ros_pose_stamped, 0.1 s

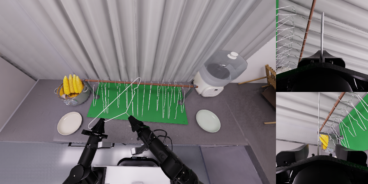R 278 13 401, 75 62 -23, 0 -34 -94, 60. L 290 187 352, 97 -23 8, 0 33 95, 2. Camera 150 -9 865, 53 0 -85, 0 -100 0
right_pose: {position: {x: 0.2783, y: 0.0126, z: 0.4006}, orientation: {x: -0.748, y: 0.237, z: -0.337, w: 0.521}}
right_gripper: {position: 0.0598}
left_pose: {position: {x: 0.2902, y: 0.1870, z: 0.3520}, orientation: {x: 0.458, y: 0.502, z: 0.357, w: 0.641}}
left_gripper: {position: 0.0023}

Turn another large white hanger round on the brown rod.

right_pose: {position: {x: 0.2887, y: 0.0224, z: 0.4072}, orientation: {x: -0.739, y: 0.234, z: -0.337, w: 0.534}}
right_gripper: {position: 0.0258}
left_pose: {position: {x: 0.2902, y: 0.1870, z: 0.3519}, orientation: {x: 0.457, y: 0.502, z: 0.357, w: 0.641}}
left_gripper: {position: 0.0000}
